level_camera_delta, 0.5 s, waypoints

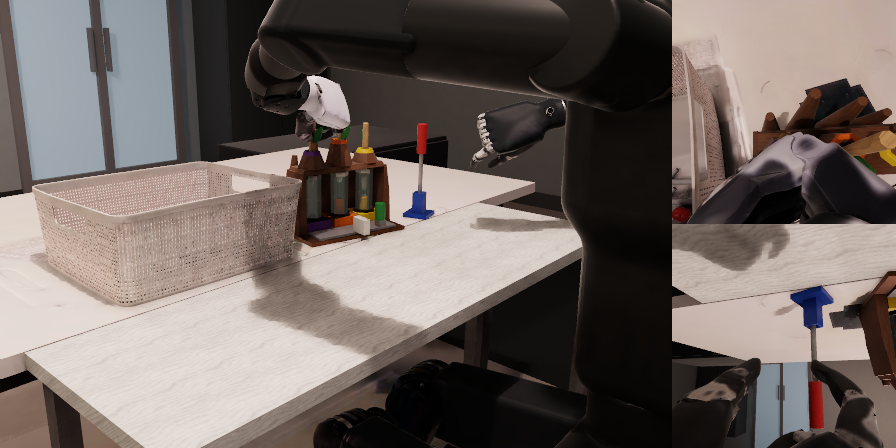R 272 233 1194, -37 65 67, -87 0 -49, 36, tips 7 91 171, 8 148 180, -12 101 122, -23 102 122, -37 101 124. L -40 181 1163, -31 77 56, 87 -1 49, 7, tips 29 116 161, 30 150 165, 30 111 106, 50 114 101, 65 118 97. Camera 357, 0 28 96, 100 0 0

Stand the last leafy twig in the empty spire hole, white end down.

R500500500500500500504t500501500i500500500 L500504500500501500521t500496501i500506502
